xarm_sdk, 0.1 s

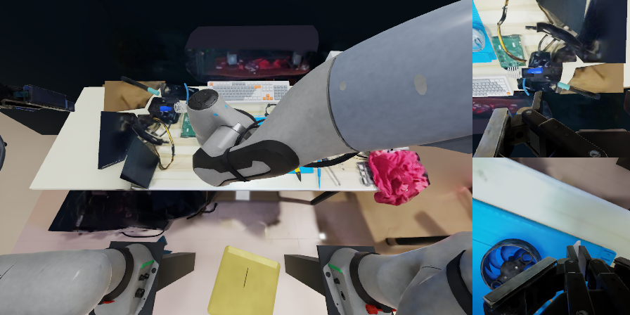R 343 79 82, -2 -1 -100, -38 93 0, 9. L 349 431 399, 49 0 -87, 1 100 1, 88. Camera 73 2 704, 44 2 -90, 2 -100 -2
right.set_servo_cartesian([343.0, 79.5, 81.5, -179.8, -1.6, -157.7])
right.set_gripper_position(86)
left.set_servo_cartesian([348.7, 431.0, 399.4, 179.3, 29.6, 179.1])
left.set_gripper_position(850)

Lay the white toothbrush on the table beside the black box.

right.set_servo_cartesian([340.0, 125.1, 88.6, -179.7, -1.1, -156.2])
right.set_gripper_position(0)
